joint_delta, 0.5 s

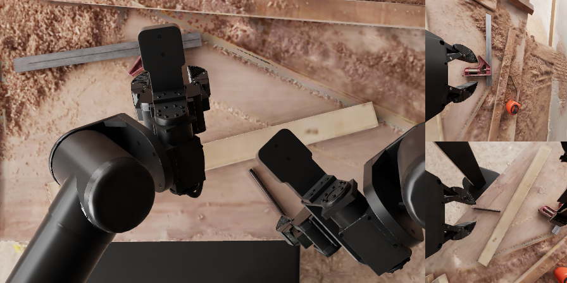R joints -22 -42 47 -110 -103 86 -60, 234 -163 95, -1 5 -100, 70 -72 -4, 51. L joints -9 3 -31 -90 55 43 62, 433 37 65, 49 7 -87, 16 -99 1, 58. Camera 297 4 860, 5 -4 -100, 1 -100 4

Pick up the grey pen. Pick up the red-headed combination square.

R406550646633366407373489 L475536451509555458524499
